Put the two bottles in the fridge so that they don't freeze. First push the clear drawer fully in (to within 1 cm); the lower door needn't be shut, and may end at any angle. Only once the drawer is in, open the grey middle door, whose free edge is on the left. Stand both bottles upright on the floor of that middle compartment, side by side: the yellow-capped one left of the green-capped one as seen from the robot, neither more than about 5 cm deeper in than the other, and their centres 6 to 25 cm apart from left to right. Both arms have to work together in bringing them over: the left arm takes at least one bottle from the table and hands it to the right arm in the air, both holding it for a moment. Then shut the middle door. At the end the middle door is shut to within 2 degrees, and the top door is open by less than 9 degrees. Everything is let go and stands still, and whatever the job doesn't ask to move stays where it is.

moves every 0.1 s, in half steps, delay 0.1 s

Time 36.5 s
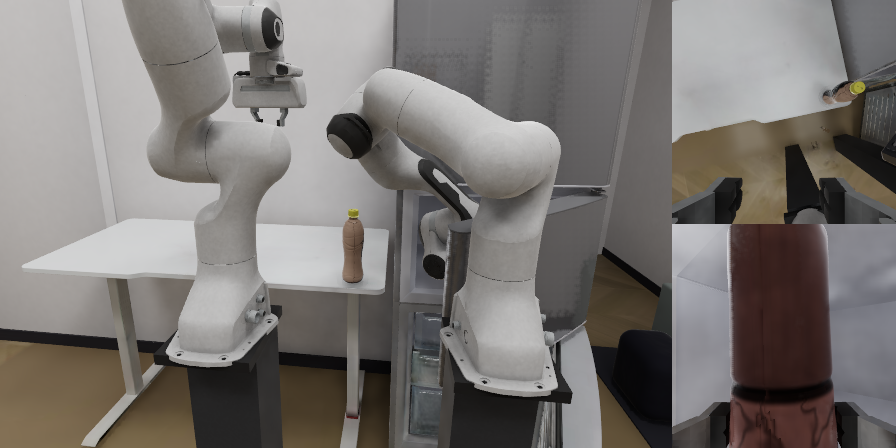C516 R615603550567503574426499567062e519506478 L456515528500600500594500466050e444443410

R547536526500494500490
R540540518498496501490
R535540512498496501490
R535540509
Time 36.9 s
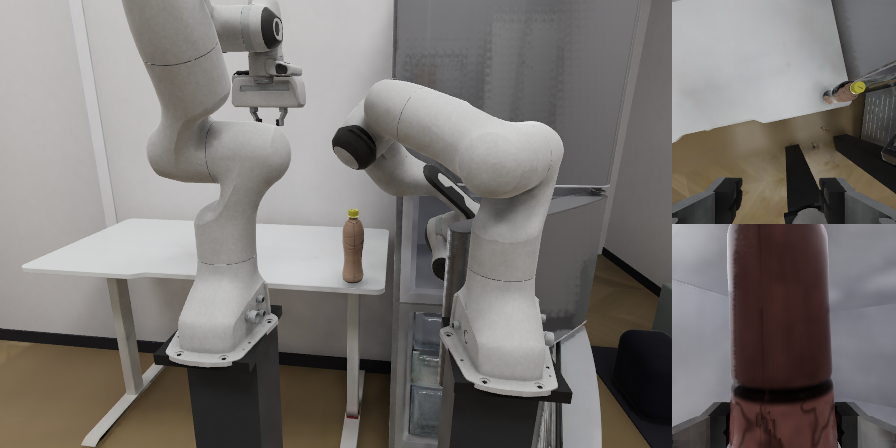C516 R618605553565503576424498565062e521511481 L456515528500600500594500466050e444443409

R534534502
R530534498
R529536496
R527536495498500501490
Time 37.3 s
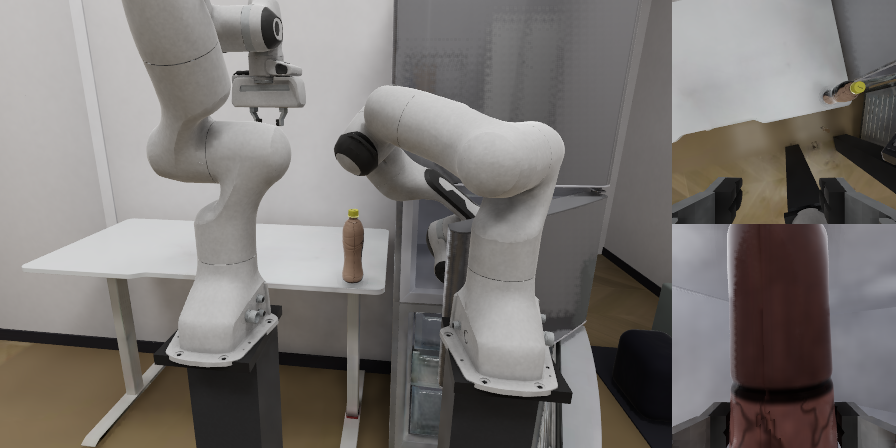C516 R619608555563503577423499563062e522515482 L456515528500600500594500466050e444443409

R527538492
R527534492
R529528491
R527522492
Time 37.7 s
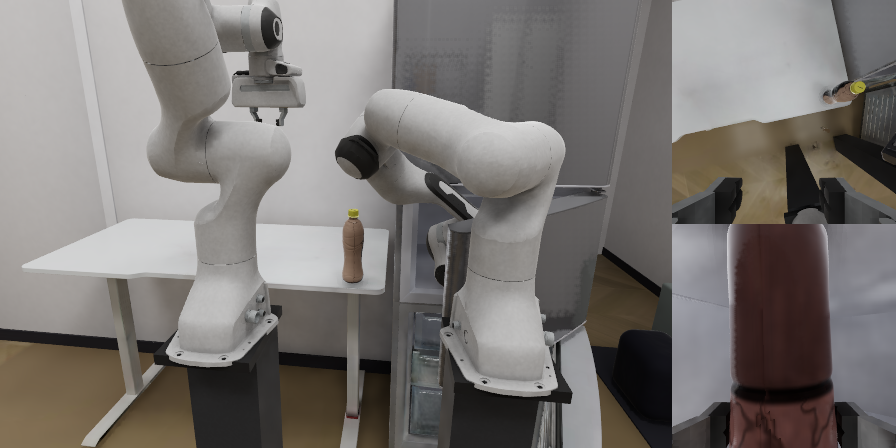C516 R619611555563503578422499563062e523516482 L456515528500600500594500466050e444443409

R527518492
R527516492
R529516491
R526516490
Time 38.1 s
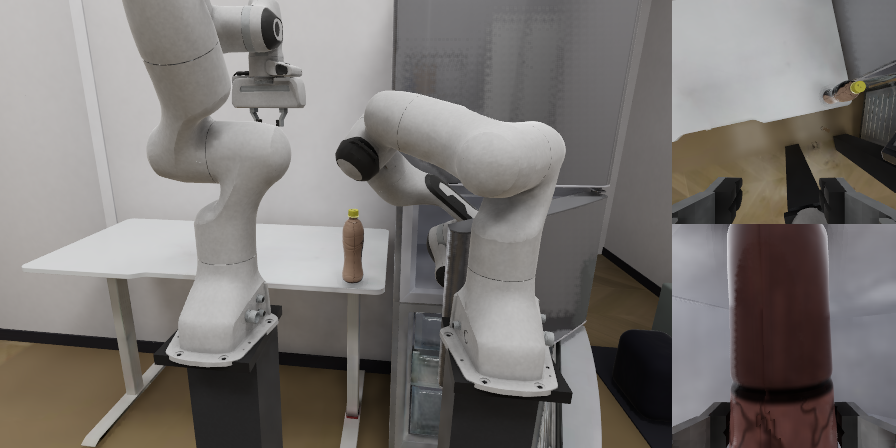C516 R620612555563503578422498563062e523518483 L456515528500600500594500466050e444443410

R519512494
R509510498
R503510497
R502510496
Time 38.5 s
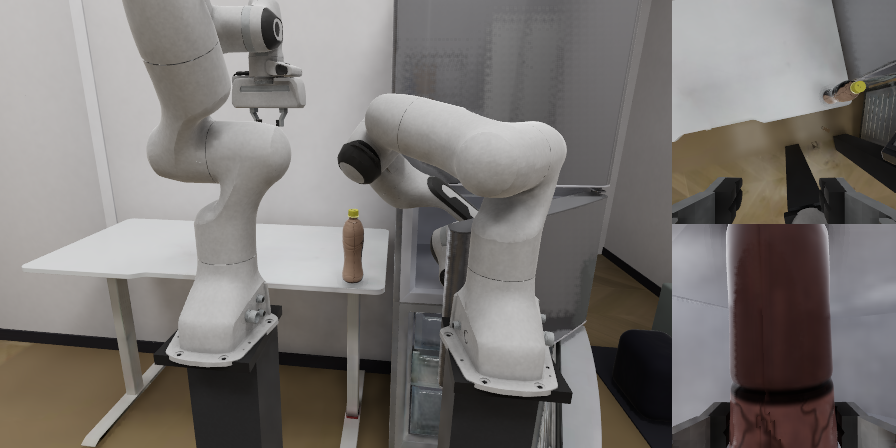C516 R622612555563502578422498563062e524519483 L456515528500600500594500466050e444443410

R502510496
R502510496
R502508496
R502508496496502501517
R502508496496502501517
R502508496496502501517
R499506498
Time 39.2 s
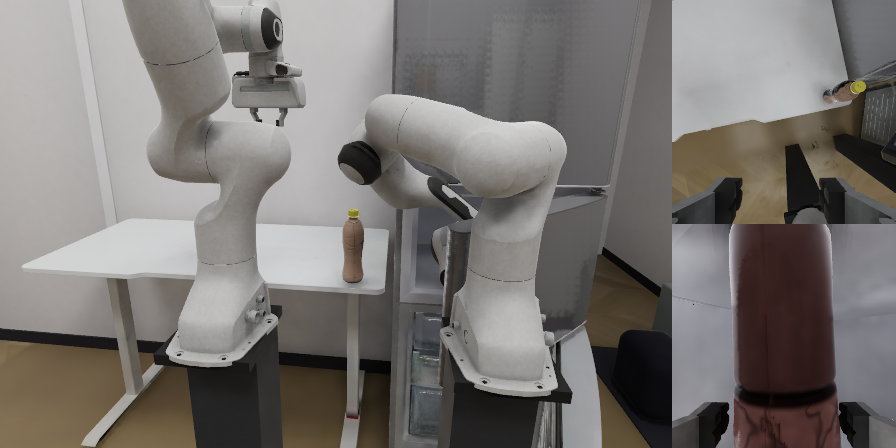C516 R623613554563503577423499563078e524520483 L456515528500600500594500466050e444443410

R496502501
R494498502
R494496502
R480490483503500500500
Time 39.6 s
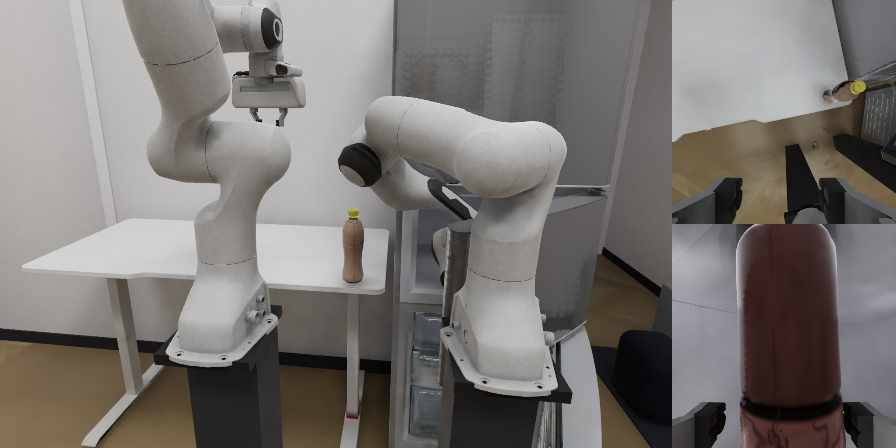C516 R623614554563504577423499563078e523520483 L456515528500600500594500466050e444443410

R464484462504502499500
R440490435508508503500
R416496411512514508500
R399510394515526517500
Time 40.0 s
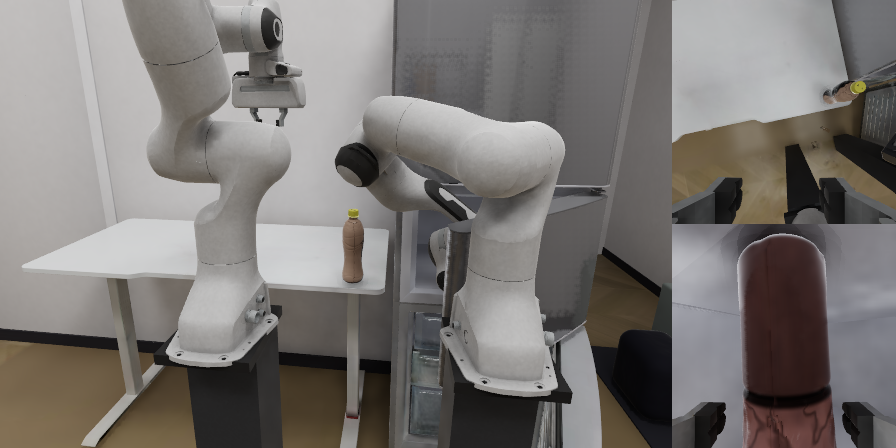C516 R618615549566504575425496566078e520519480 L456515528500600500594500466050e444443410

R391518385515536524500
R386520379510538523500
R386516376503540521500
R380502382493530514500
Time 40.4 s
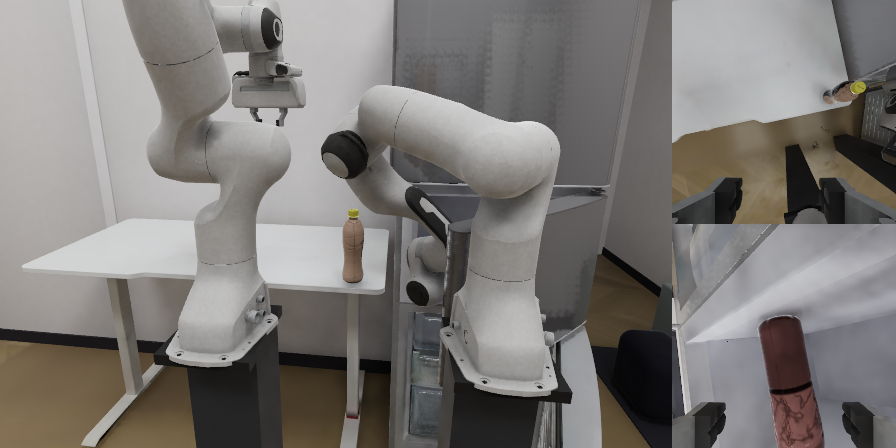C516 R604622536576508565437483576078e515515475 L456515528500600500594500466050e444443410

R373488388488520511500
R359474403483508505500
R351466415480498502500
R346454428477488499500
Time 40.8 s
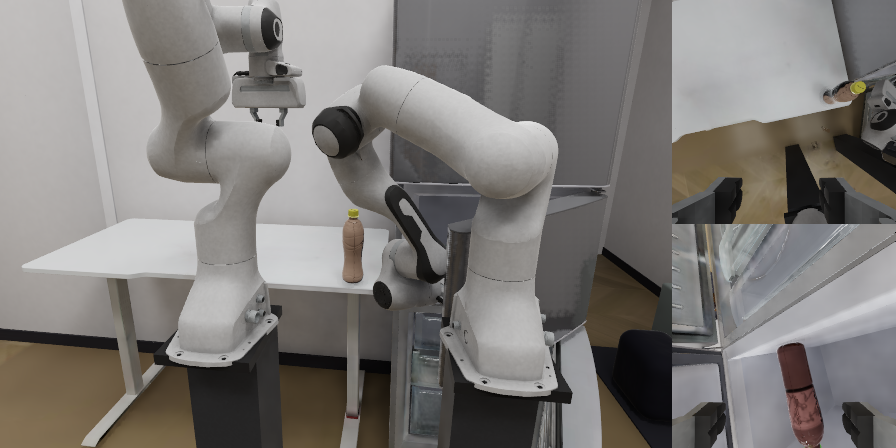C516 R585626522580518557446482582078e511505469 L456515528500600500594500466050e444443410

R345446436476480497500
R346436446476472497500
R346430452476466497500
R348424461479460494500
